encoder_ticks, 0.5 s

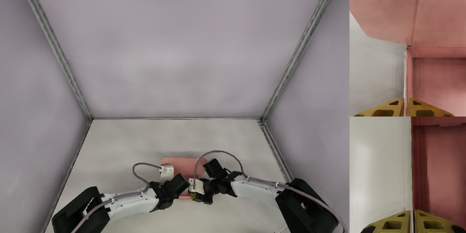R joints 34 93 44 -16 -30 -49, 229 -49 44, 2 63 -78, 100 -2 1, 1. L joints -55 94 50 -21 -31 -48, 273 67 63, 62 -1 -78, -1 -100 0, 2. Camera -73 42 861, 70 -2 -71, -1 -100 1
2434,3105,2545,1871,1706,1488,1,1425,3123,2622,1813,1699,1506,2

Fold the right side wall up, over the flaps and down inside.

2434,3110,2547,1870,1687,1485,0,1425,3139,2605,1796,1720,1503,0
